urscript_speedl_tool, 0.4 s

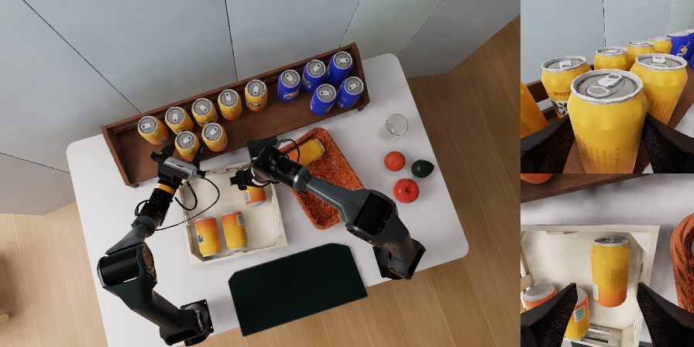R -15 1042 138, -19 98 -5, 96 20 21, 71. L -210 1019 240, 34 25 91, 93 2 -35, 66. Camera 1152, 0 99 15, 100 0 0

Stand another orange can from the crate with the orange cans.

speedl(in_tool([0.000, 0.000, -0.001, 0.00, 0.01, 0.01]), a=5) # right
rq_move(74) # right
speedl(in_tool([-0.010, 0.000, 0.004, 0.01, 0.01, 0.00]), a=5) # left
rq_move(193) # left
